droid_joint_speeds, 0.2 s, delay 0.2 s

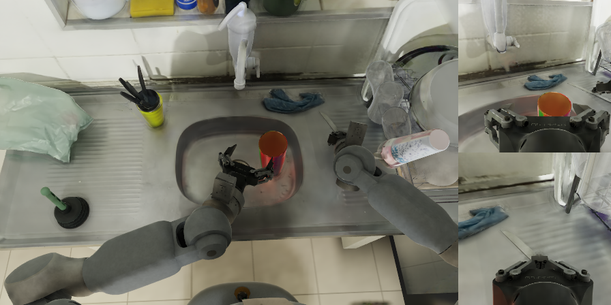R joints -37 43 -23 98 89 -19 61, 583 -321 11, 67 -24 -71, -31 -95 4, 0. L joints 42 -49 33 -127 -66 23 -54, 464 -24 153, 80 -41 -45, -42 -90 7, 101. Camera 100 56 955, 41 -1 -91, -4 -100 0

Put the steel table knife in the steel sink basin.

[0.01, -0.03, 0.01, 0.05, 0.03, -0.01, 0.04, 0.89, 0.00, 0.00, 0.00, 0.00, 0.01, 0.00, 0.00, 0.00]
